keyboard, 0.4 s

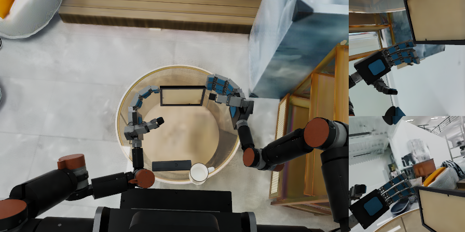R 137 962 477, -99 -13 9, 4 -77 -63, 121, tips -101 -41 148, -146 -177 140, -117 -195 137, -102 -231 126. L -67 1026 430, 97 -17 14, -9 29 95, 121, tips -103 43 145, -140 180 140, -110 194 139, -89 225 131. Camera 1236, -1 93 37, 100 1 0

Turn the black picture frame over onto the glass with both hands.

R> x1 ring -1 -1 -1 L> d1 f4 s2 i1 x1 ring -1 1 -1
